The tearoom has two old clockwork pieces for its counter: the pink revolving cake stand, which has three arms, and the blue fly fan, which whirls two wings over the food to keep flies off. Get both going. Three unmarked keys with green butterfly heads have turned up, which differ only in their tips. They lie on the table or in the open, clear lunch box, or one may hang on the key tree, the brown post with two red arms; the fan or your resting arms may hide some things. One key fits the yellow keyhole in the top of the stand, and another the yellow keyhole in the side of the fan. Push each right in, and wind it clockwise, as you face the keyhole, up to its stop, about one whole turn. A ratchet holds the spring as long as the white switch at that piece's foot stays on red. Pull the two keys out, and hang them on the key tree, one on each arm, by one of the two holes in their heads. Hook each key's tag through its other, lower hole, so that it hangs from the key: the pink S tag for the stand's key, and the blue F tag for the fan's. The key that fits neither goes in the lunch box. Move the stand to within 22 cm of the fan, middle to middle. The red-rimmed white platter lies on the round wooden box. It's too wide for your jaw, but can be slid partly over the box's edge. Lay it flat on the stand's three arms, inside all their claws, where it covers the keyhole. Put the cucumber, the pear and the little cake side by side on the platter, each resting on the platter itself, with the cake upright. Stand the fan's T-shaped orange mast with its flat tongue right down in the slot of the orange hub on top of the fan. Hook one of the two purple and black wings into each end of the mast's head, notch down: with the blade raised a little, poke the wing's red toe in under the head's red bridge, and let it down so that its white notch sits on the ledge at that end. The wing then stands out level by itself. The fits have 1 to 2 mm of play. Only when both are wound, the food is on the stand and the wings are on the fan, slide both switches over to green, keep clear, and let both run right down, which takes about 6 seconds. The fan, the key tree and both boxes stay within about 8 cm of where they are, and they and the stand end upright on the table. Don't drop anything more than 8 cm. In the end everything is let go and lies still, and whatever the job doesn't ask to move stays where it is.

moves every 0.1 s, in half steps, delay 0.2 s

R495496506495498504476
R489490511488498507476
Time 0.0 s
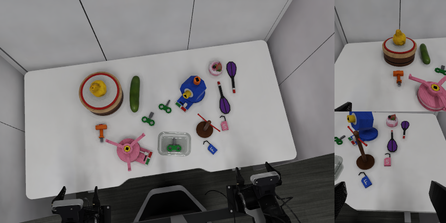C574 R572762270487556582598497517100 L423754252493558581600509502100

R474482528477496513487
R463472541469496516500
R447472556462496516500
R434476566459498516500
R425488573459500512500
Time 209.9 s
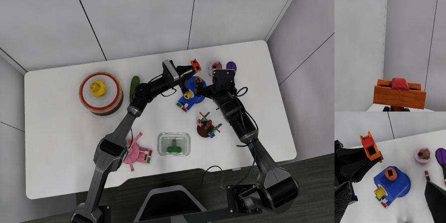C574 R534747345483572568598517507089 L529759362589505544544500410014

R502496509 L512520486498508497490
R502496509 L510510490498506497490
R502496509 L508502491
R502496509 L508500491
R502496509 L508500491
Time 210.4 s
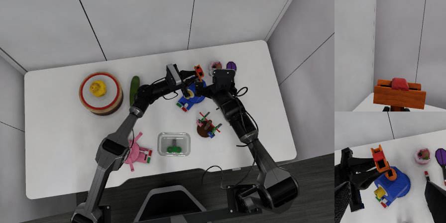C574 R534747345483571568598517507089 L530763360591506541541500409014

R502496509 L508500491
R502496506 L508500491
R501498504 L507500490
L507502490
L507502490
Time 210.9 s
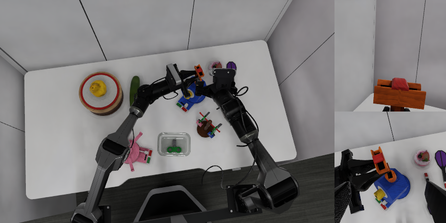C574 R535747346483570569598517507089 L530763360591505541541500409014

L508502491
L508502491
L507502492
L507502492
L505502494
L505502494
L505502494
L505502494
L505502494
L505502494
L506502495
L505502496
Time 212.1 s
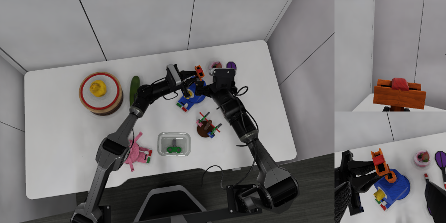C574 R535747346483570569598517507089 L531763360592505539539500408014

L503502498
hold
hold
L502498499
L503494498
L502498499
L502504499
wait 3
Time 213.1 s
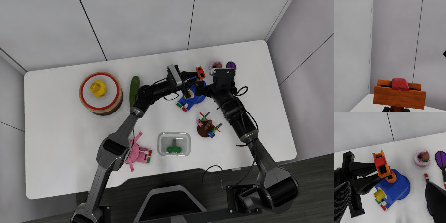C574 R535747346483570569598517507089 L531763359592505539539498408014

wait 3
L500504500
L500508500
L500512500
L501514502
L501516502
L500514500
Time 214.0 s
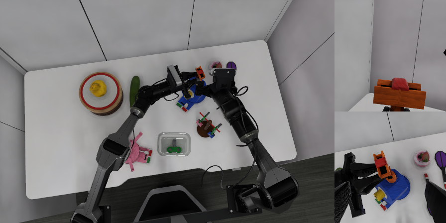C574 R535747346483570569598517507089 L532764359592504539539498408014

L500512500
L500512500
L500516500
L500520500
L500522503
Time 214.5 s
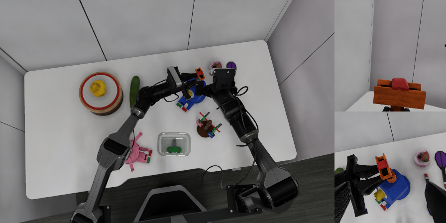C574 R535747346483570569598517507089 L532767359592504539539498408014

L501522502
L500514500
L500504500
hold
hold
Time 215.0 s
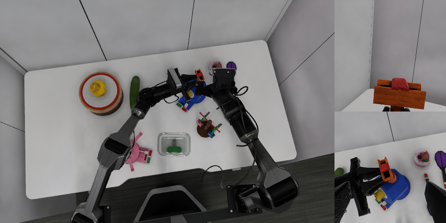C574 R535747346483570569598517507089 L532770359592504539539498408014

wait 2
L498502501503502500515
L498502501502502499515
L498502501500500500512
hold
L498498504
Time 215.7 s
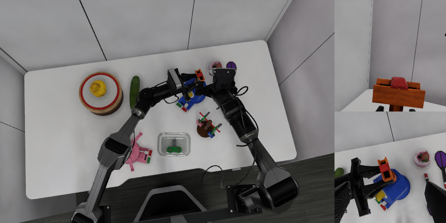C574 R535747346483570569598517507089 L532771358593504538538498407028

L498498504
L486500498
L475500494
L460498490
L451492489
L453490491
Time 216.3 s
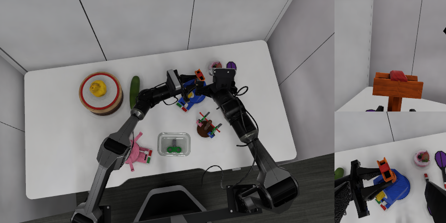C574 R535747346483570569598517507089 L530772357592505538538497408028

L460488493
L475486497
L486488501
L492488503
L494490502
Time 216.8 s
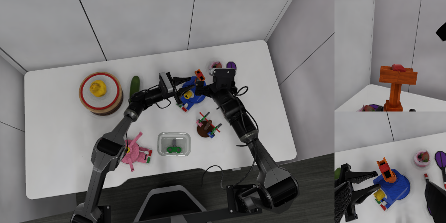C574 R535747346483570569598517507089 L524772355592505538538497408028

L492490503
L492490503
L492490503
L492490503
L492490503
L495490504
L497494502
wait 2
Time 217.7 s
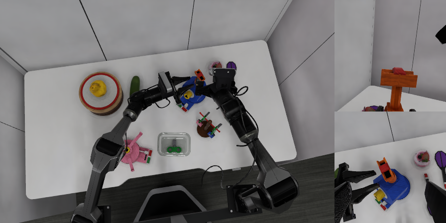C574 R535747346483570569598517507089 L523771355592504538538498408028

hold
L483496513496494498537
L469494526490488497537
L439494552482472499523
L413498577472458499500
L389516598467436510500
